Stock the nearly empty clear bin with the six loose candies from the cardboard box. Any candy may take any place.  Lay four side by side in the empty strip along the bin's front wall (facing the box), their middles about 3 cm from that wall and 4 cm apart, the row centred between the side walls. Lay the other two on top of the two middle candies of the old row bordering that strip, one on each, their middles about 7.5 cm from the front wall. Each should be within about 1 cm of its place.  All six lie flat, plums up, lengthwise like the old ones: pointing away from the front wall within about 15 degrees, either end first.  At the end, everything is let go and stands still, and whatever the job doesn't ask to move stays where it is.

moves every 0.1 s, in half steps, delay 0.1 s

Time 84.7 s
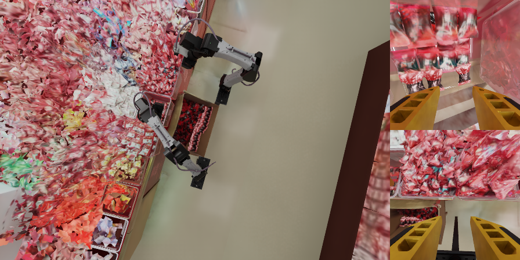C586 R485733362452587513526500597040 L445774300508594532527467590046

L504358484496496570500
L525380471496496562500
L540406460495494552500
L545428455495492544500
L549444456498496534500
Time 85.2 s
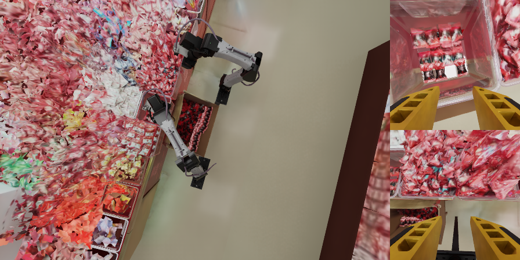C586 R485733362452587513526500597040 L452756298479593529540481589046

L553452454502500527500
L559456453502504520500
L540458467505502517500
L540470467505502511500
L543488457504500507500
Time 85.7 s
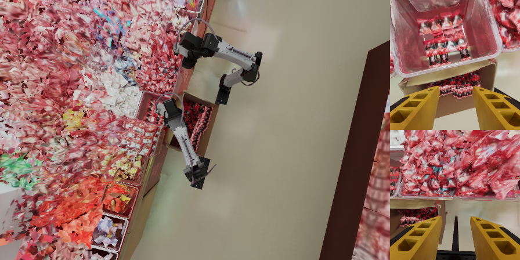C586 R485733362452587513526500597040 L465753291472592527547488587046

L556498451502500506500
L540486467506498506500
L532494467506494506500
L527508460506488505500
L537524449501488502500
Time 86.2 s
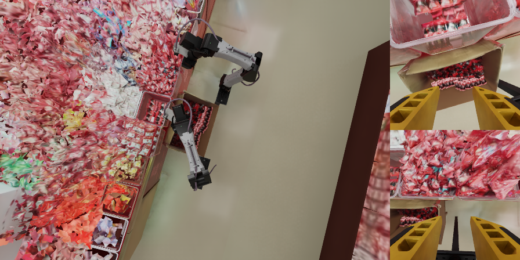C586 R485733362452587513526500597040 L476758282475594525550491586046

L524508463504488505500
L521510466506486505500
L520518463506482505500
L527530452502480501500
L517516466505484503500
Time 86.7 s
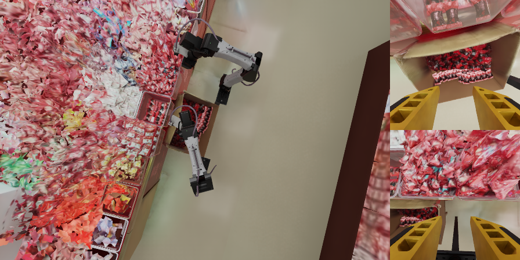C586 R485733362452587513526500597040 L484768273478596519546493589046

L518518469505482503500
L522526468505482503500
L527540460502482499500
L516524472504484501500
L516528478504484501500
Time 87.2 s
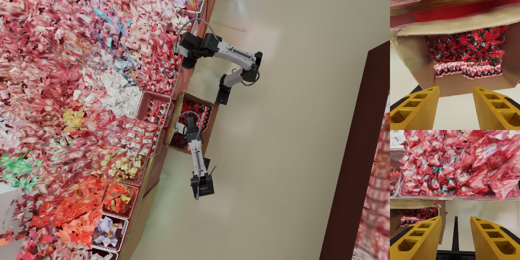C586 R485733362452587513526500597040 L490778264481597512539496592046

L519536481506486498500
L525552473501486496500
L519534481501488498500
L520540490501488496500
L519554494500490494500
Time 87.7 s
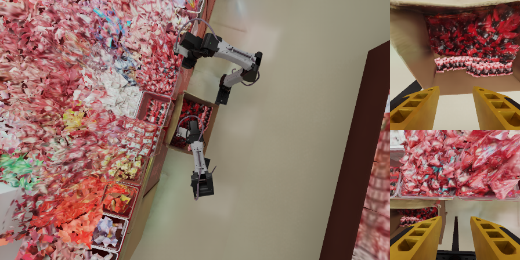C586 R485733362452587513526500597040 L495788260483598509533497594046

L522574485495490491500
L517550486496492493500
L513550496496492493500
L511558509500494492500
L514574504495494489500
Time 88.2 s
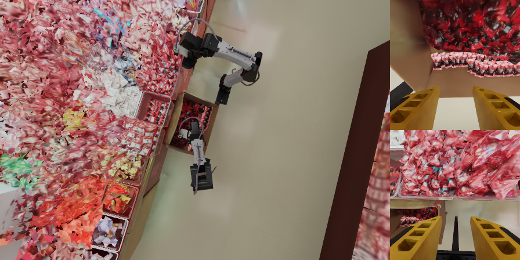C586 R485733362452587513526500597040 L498799258488599506530498595046

L514578498492494488500
L511578503493494490500
L509570503495496491500
L509570501496496493500
L505572503496496493500
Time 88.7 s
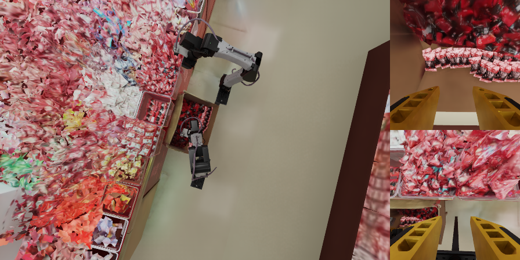C586 R485733362452587513526500597040 L501818259497600501529500596046

L502562499496496495500
L501562502
L497556511
L495546506
L494538506
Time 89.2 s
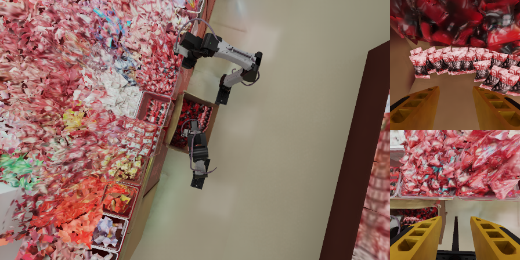C586 R485733362452587513526500597040 L503833259500600498530502596046

L491532513502496501500
L491532513502496501500
L491522519505496503500
L489516526507496504500
L489512526507496504500
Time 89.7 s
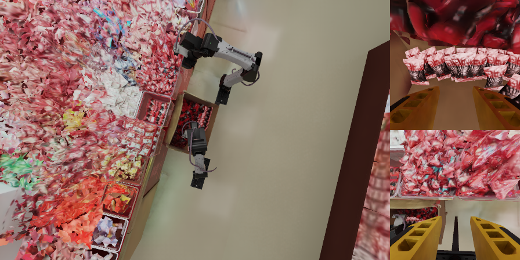C586 R485733362452587513526500597040 L503841256501600495530504595046

L489514524507496504500
L489512524507496504500
L489512524507496504500
L489512524506494505500
L489506524506494505500
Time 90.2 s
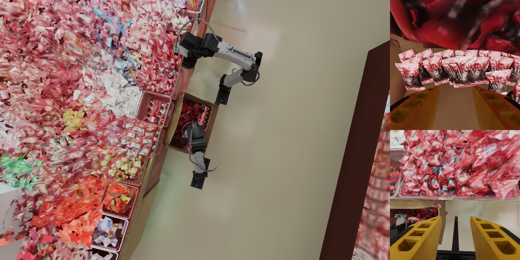C586 R485733362452587513526500597040 L503845257501600496530504595046

L491500524507494504500
L489496526507496504500
L490496522507496502500
L490496522505496503500
L490496522505496503500
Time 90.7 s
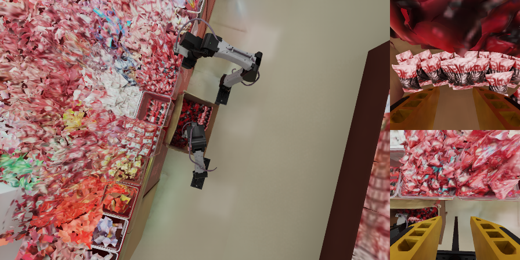C586 R485733362452587513526500597040 L503846257501600496529503595046

L491496519505496503500
L494498508
L495498506
L497498505
L497498505
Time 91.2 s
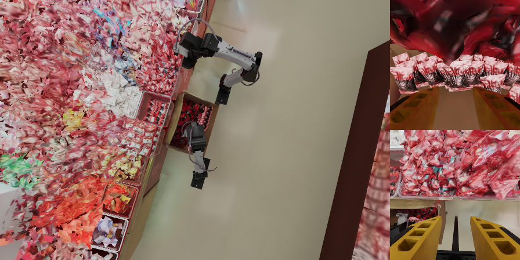C586 R485733362452587513526500597040 L502846259501600498528502596046

L497498505
L497498505
L499498502
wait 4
L499504502
L497510503
L497514503
L496520499
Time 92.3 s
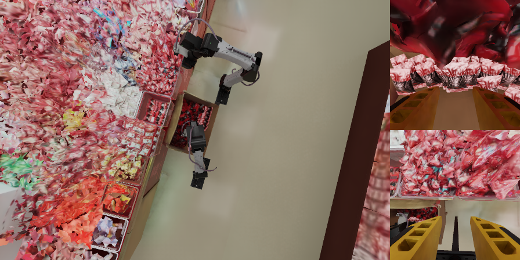C586 R485733362452587513526500597040 L502846261501600500528500596046

L496524495
L497526490
L500520492
L500514492
L500510492
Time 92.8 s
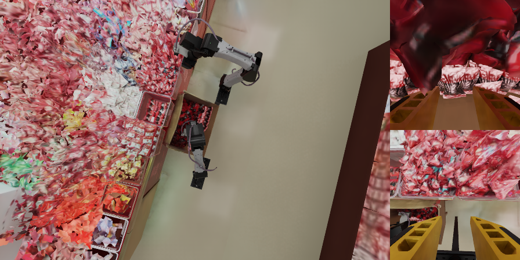C586 R485733362452587513526500597040 L501848262501600500527500596046

L500510492
L499510490
L499510490
L499508490
L500504494
hold
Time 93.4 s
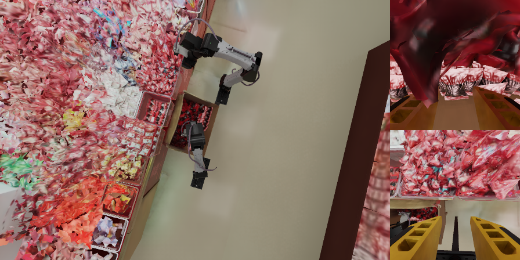C586 R485733362452587513526500597040 L501849261501600499527501596046

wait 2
L500506500
L500512500
L500514500500498500500
L501514502
L501514502
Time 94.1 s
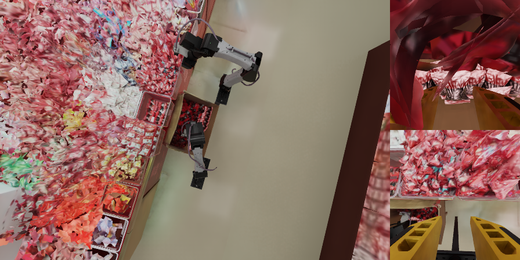C586 R485733362452587513526500597040 L501851260501600498527501596046

L501512502
L500506500
hold
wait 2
L500502500500498500495
L500502500500498500495
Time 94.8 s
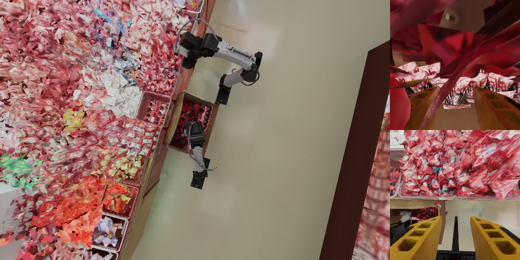C586 R485733362452587513526500597040 L501853261501600499527501596046

L500502500500498500495
L499502498498498501495
L501502496498498501495
L501502496498498501495
L501502496498498501495
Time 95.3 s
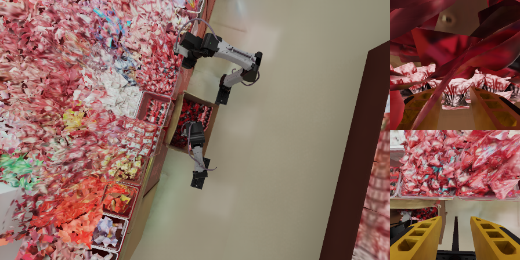C586 R485733362452587513526500597040 L501853261501600499527500596036

L500502494498500501495
L500502494498500501495
L500502494498500501495
L500502494498500501495
L500502494498500501508
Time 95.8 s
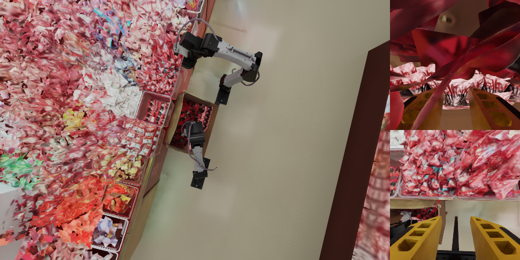C586 R485733362452587513526500597040 L501853262501600499526500596031

L500502494
L500500494
L501500496
L501500496
L501500496
hold
L501500496
L501500496
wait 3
L498476499
L498452499501502504500
L495422506504504505500
L494400523510504505500
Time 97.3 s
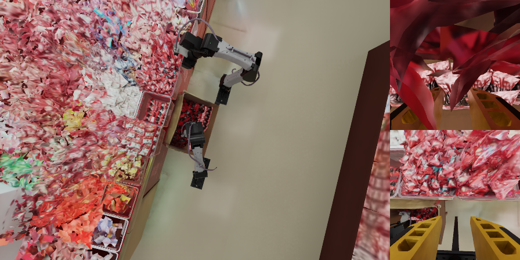C586 R485733362452587513526500597040 L501851257499600494526506596031

L494384548520504504500
L494376548523504506500
L494372535521504506500
L494370529521504508500
L494366527522504510500
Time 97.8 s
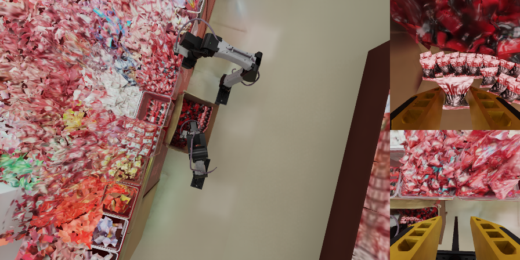C586 R485733362452587513526500597040 L499832256495600495526506596031

L494362523524504509500
L493360523524506511500
L491358524524506511500
L483358534525508513500
L477350555529510514500
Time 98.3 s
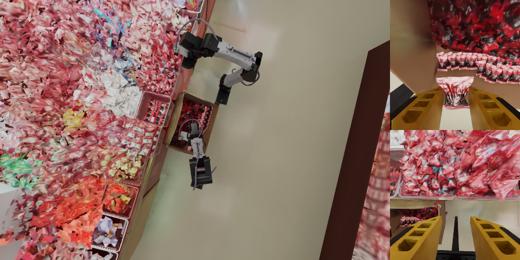C586 R485733362452587513526500597040 L497807253487599499526505596031

L467346575532514515500
L459346577532518515500
L451350584529522514500
L445354586527524515500
L441358594527526515500
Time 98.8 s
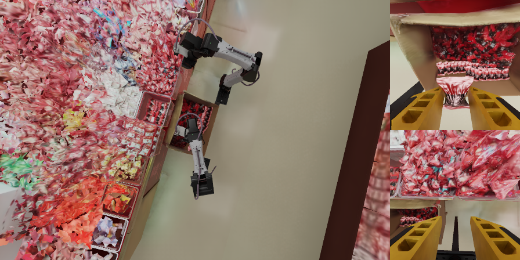C586 R485733362452587513526500597040 L489780263477597509532498595031

L439366594524528516500
L434380591519526515500
L429386589519524513500
L427406577518516511500
L430420565516512510500
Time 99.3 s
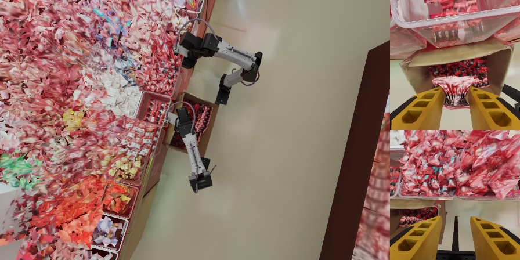C586 R485733362452587513526500597040 L477761279471593521542493591031

L439434554513508509500
L436442551514502506500
L439448546514498506500
L443452539514496504500
L459456529512498505500
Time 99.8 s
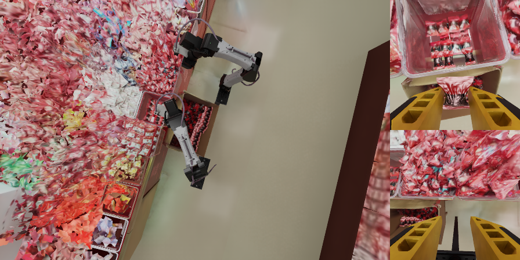C586 R485733362452587513526500597040 L463754289466591524541492591031

L464458526512498505500
L469458522511498503500
L469458520511498503500
L472460519511498503500
L476460518514498504500
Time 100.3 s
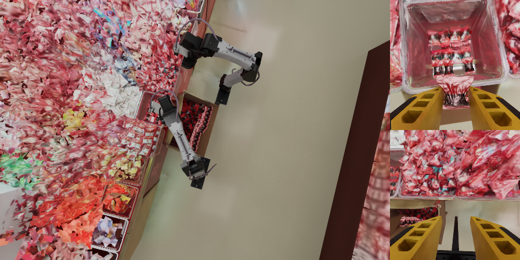C586 R485733362452587513526500597040 L455754293464591522537492593031

L480460517514498504500
L478458517514498504500
L477458520514498504500
L480460517513498502500
L487462512511500503500
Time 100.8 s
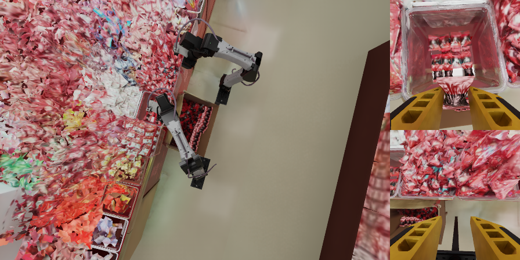C586 R485733362452587513526500597040 L452753295463590522536492593031

L492460509511500503500
L494460508513500502500
L495460510513502502500
L495460510513502500500
L496464507511502501500
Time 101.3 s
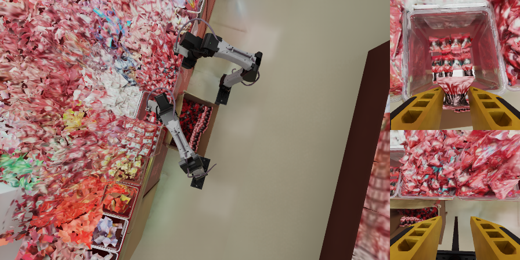C586 R485733362452587513526500597040 L451753296462590522535491593031

L502474506508502500500
L505486503506504498500
L506488500
L504488501
L502488499
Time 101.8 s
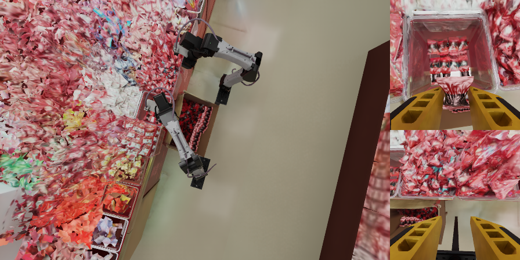C586 R485733362452587513526500597040 L450750297463589525535488593032

L501488498
L499490498
L499494498
hold
hold
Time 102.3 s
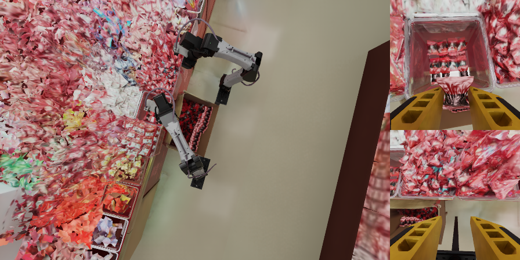C586 R485733362452587513526500597040 L450748296463589527536487593032

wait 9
L481524508496500487500
L461544516492500475500
L460548521492502475500
L472576523490504468500
L485586526490506459500
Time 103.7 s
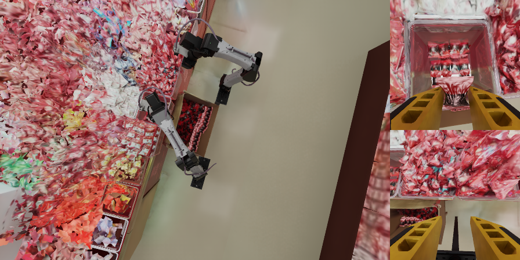C586 R485733362452587513526500597040 L444751297468591525532486594032

L491566526494506466500
L501576523493504464500
L515580521490504459500
L523588520487504458500
L526596517485502459500
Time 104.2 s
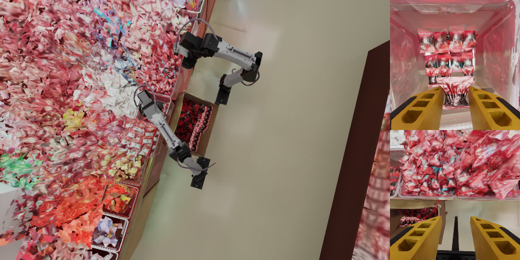C586 R485733362452587513526500597040 L442764299491598516530487594032

L531588511487502464500
L531576513488500468500
L530566510490500474500
L528564510490500476500
L530562508491500478500
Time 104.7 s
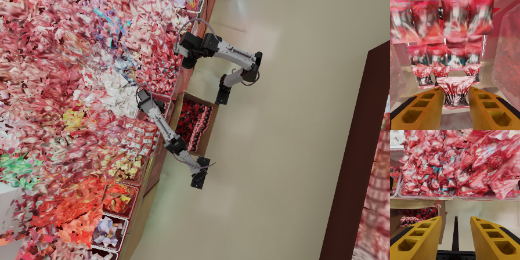C586 R485733362452587513526500597040 L446778300510599508528490595032

L528558508492500480500
L525548507493500483500
L525542505493500485500
L525538505492500488500
L525540505492500488500
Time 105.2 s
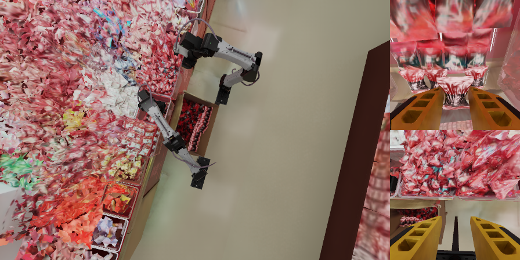C586 R485733362452587513526500597040 L448783300516599505528490596032

L522540504492500488500
L522540504492500488500
L523540506492500488500
L525540505494500487500
L525538505495500489500
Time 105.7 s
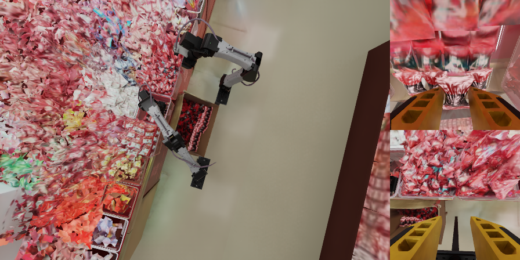C586 R485733362452587513526500597040 L449786300519598503527492596032

L523534501493500490500
L523532501493500490500
L523530501493500490500
L521530502493500492500
L520530504493500492500
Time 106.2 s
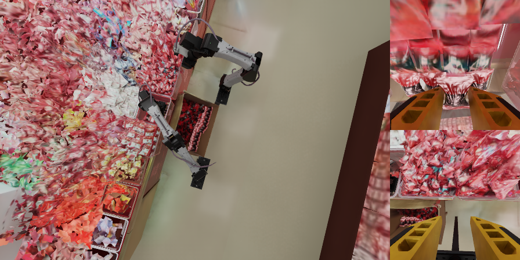C586 R485733362452587513526500597040 L449787300521598503527491596032

L520524502496500493500
L514516504
L508502500
L504500499
hold
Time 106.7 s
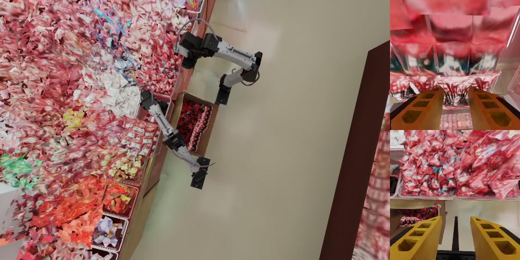C586 R485733362452587513526500597040 L452791301524597501527493596032

hold
hold
L498494501500500500514
L498492501500500500508
L495492504
